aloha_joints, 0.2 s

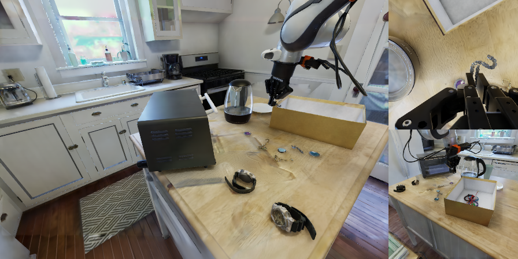R joints -12 14 -6 -117 1 140 -85, 600 -188 156, 15 -5 -99, -91 38 -16, 10. Camera 302 467 382, 71 -53 -47, -63 -78 -6
[-0.207, 0.243, -0.099, -2.041, 0.013, 2.442, -1.477, 0.12]

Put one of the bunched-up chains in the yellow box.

[-0.253, 0.245, -0.119, -2.035, 0.028, 2.436, -1.548, 0.00]
